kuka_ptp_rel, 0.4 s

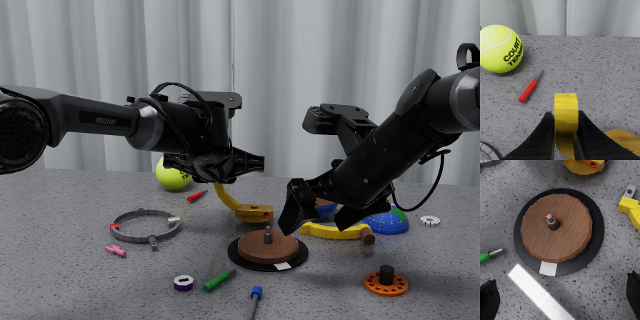R joints 18 96 -73 36 44 -39, 386 -93 76, 35 51 -79, 66 -73 -19, 96. L joints -38 121 -98 64 41 -82, 529 63 84, 85 10 -52, 10 -99 -3, 12. Camera -311 -83 391, 94 12 -32, 13 -99 0

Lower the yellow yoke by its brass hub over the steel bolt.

R: PTP_REL {A1 -0.05, A2 -0.09, A3 0.72, A4 1.09, A5 -0.72, A6 -1.21}
R: GRIP(96.5)
L: PTP_REL {A1 -0.45, A2 -10.57, A3 13.72, A4 1.56, A5 -11.67, A6 2.44}
L: GRIP(0.0)
